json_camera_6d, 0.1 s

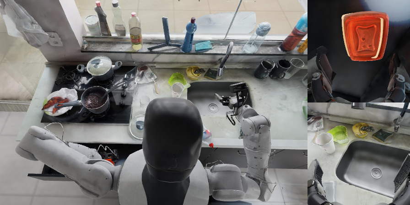R 382 -59 987, -26 -66 71, 96 -23 14, 120. L -325 391 1211, 5 36 93, 23 90 -36, 96. Camera 1103, -1 -50 -87
{"right": {"position": [0.382, -0.059, 0.987], "rotation": [-0.076, -0.717, -0.693, 0.963, -0.233, 0.135], "gripper": 0.120}, "left": {"position": [-0.325, 0.391, 1.211], "rotation": [0.972, -0.231, 0.039, 0.229, 0.903, -0.363], "gripper": 0.096}}

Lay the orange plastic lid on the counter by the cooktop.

{"right": {"position": [0.382, -0.059, 0.987], "rotation": [-0.076, -0.717, -0.693, 0.963, -0.233, 0.135], "gripper": 0.120}, "left": {"position": [-0.325, 0.407, 1.234], "rotation": [0.971, -0.234, 0.043, 0.233, 0.900, -0.369], "gripper": 0.097}}
